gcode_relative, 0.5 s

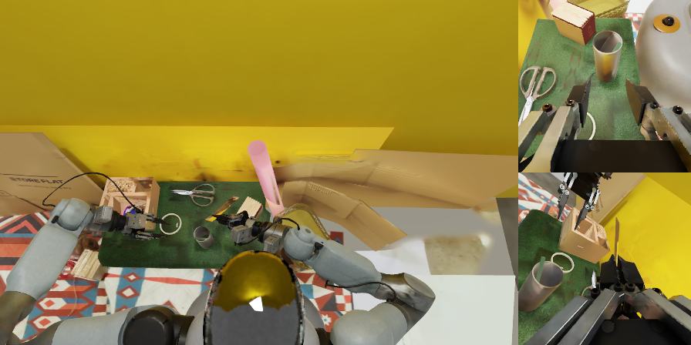R 334 164 275, 26 94 -20, 75 -7 65, 2. L 296 337 189, 8 -75 -66, -100 -8 -3, 40. Camera 53 3 1261, 42 2 -91, 8 -100 1

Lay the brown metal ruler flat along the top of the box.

T1 G91 G1 X-13.4 Y-20.4 Z-62.6 A-5.0 B-19.3 C-0.7 S0.0
T2 G91 G1 X-7.7 Y-38.8 Z-5.2 A-1.7 B-5.5 C-2.3 S34.4
